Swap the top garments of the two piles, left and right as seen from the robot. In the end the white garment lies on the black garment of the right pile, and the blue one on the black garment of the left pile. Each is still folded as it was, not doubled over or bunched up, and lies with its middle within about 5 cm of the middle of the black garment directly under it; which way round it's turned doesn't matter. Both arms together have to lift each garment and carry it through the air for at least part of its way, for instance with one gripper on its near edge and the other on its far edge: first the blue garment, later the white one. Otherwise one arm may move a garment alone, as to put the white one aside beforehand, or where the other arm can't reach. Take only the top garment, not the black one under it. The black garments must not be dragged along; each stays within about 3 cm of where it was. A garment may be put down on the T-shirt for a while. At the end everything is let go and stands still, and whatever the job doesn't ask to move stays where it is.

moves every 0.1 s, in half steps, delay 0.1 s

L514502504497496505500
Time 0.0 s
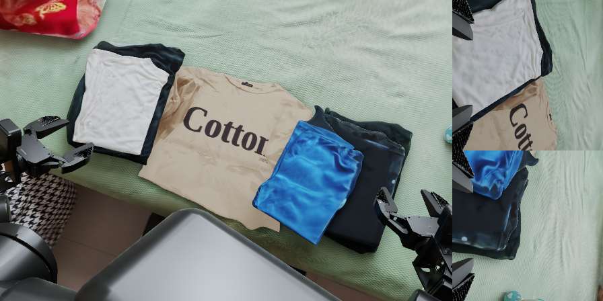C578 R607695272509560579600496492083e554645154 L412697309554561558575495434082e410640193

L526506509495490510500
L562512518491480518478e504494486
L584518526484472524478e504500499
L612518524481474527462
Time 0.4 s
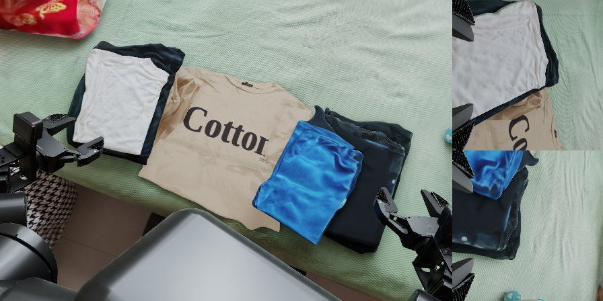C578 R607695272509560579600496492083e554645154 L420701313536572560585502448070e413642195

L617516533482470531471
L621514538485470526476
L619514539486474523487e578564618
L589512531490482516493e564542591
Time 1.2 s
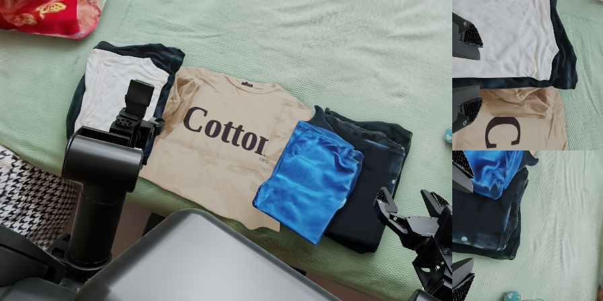C578 R607695272509560579600496492083e554645154 L446707321498585552594520472035e430655217

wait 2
L499512504
L499522511
L498540521
L497552532
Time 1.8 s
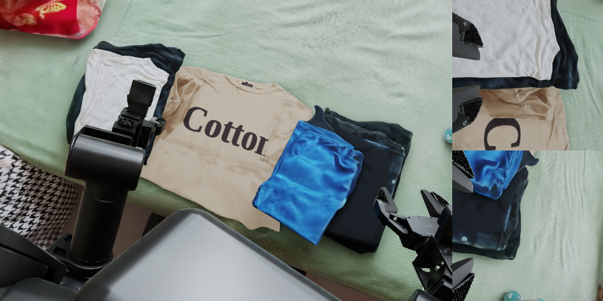C578 R607695272509560579600496492083e554645154 L447711324497585553594520472035e431655218

L496552528
L496544526
L498534521e488500521
L499524517e479500521
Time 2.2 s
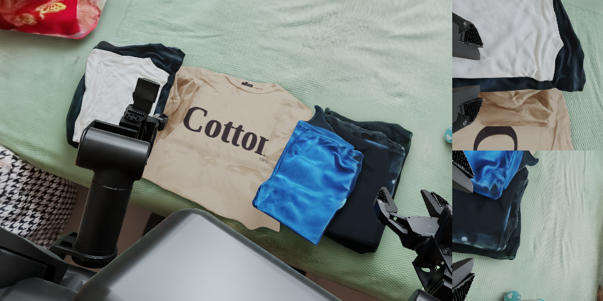C578 R607695272509560579600496492083e554645154 L447721329497585552594520472035e432655221

L496514514
L495510510
L497506505500498500465
L496502501500498500465
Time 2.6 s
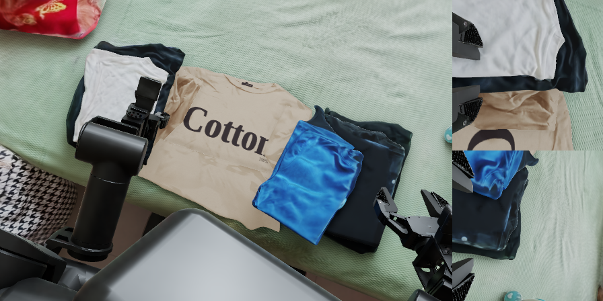C578 R607695272509560579600496492083e554645154 L446723331497585553594521473027e430655223

L501504497499500498474e489498504
L494506494498500501491e486498502
L494506494498500501492
L494506494498500501492
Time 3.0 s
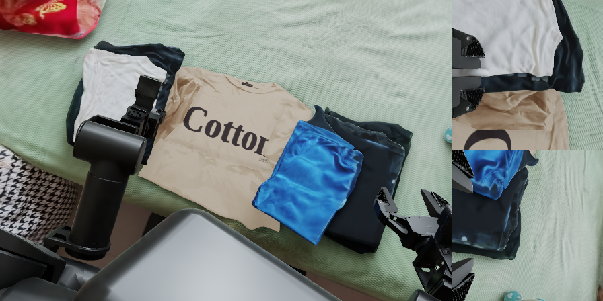C578 R607695272509560579600496492083e554645154 L447723331498585553594520473009e429655223

L494494495
L496480495
L499458498
L504438505
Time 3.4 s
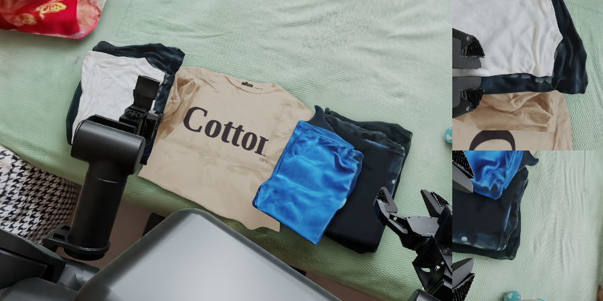C578 R607695272509560579600496492083e554645154 L445720329497586551594520473009e428655224

L504442511e483498520
L506454513e483498520
L504472511
L505484511
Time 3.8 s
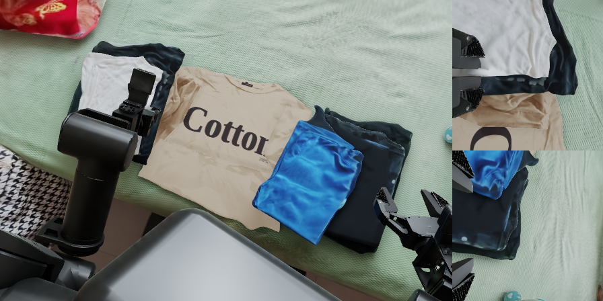C578 R607695272509560579600496492083e554645154 L445713329497586551594520473009e427655226

L505490509
L505490509
L505490509
L504492505
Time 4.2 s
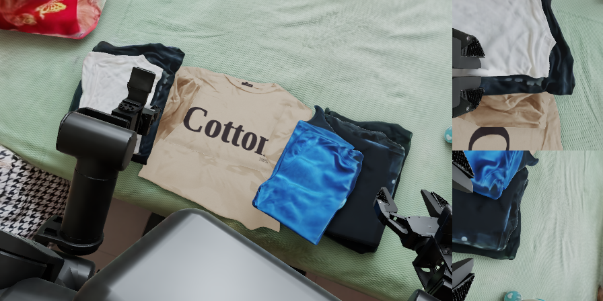C578 R607695272509560579600496492083e554645154 L446712330497586552594520473009e426655226

L503496503
hold
hold
hold
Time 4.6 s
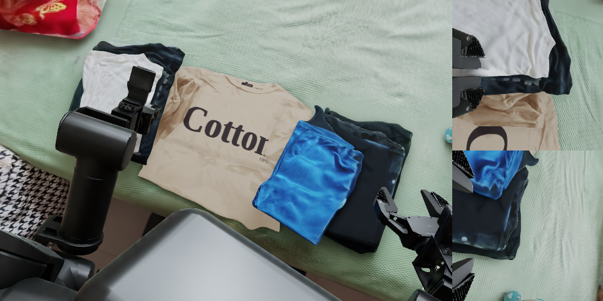C578 R607695272509560579600496492083e554645154 L446711330498585552594520473009e427655226

hold
L513498496
L526498490499500498492
L559496475498502492492
L579494465495502491492
L594494458495502489492
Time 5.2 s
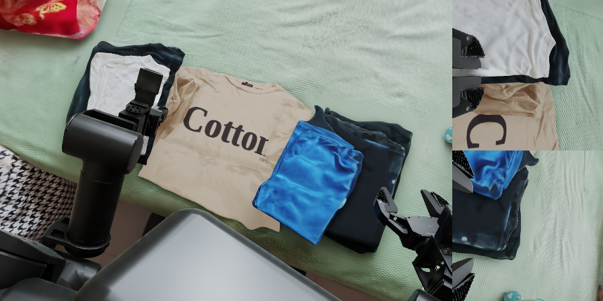C578 R607695272509560579600496492083e554645154 L453710328500586552595517472009e430655225

L598492459496502487492
L600498457496504487492e522500483
L599508455496504487492
L593520456494504487492
